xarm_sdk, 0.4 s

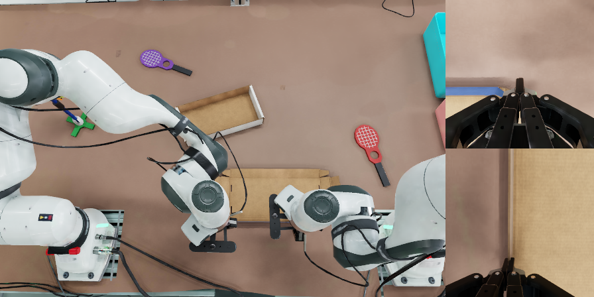R 27 -165 38, 0 0 -100, 100 -1 0, 4. L 6 83 61, -11 0 -99, 1 100 0, 0. Camera -65 22 1036, 33 4 -94, 1 -100 -4
right.set_servo_cartesian([26.8, -164.7, 38.2, -180.0, 0.0, 89.5])
right.set_gripper_position(34)
left.set_servo_cartesian([6.3, 83.2, 61.1, 179.8, -6.5, 179.4])
left.set_gripper_position(3)

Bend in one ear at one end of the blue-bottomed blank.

right.set_servo_cartesian([26.8, -164.6, 38.2, -180.0, 0.0, 89.6])
right.set_gripper_position(0)
left.set_servo_cartesian([29.1, 69.1, 32.2, 180.2, -6.7, 179.5])
left.set_gripper_position(5)
